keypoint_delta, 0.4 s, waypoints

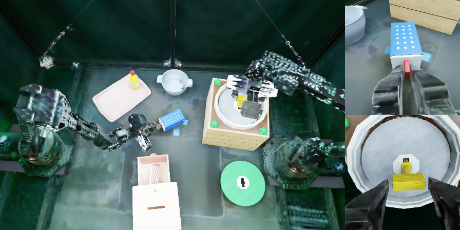R 244 707 379, 0 100 0, -97 0 23, 59. L -54 889 348, 83 34 44, 47 0 -88, 7. Camera 927, 0 91 41, 100 -1 0

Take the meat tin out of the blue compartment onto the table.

R500460501504499498496499501 L500500500496500507503500493
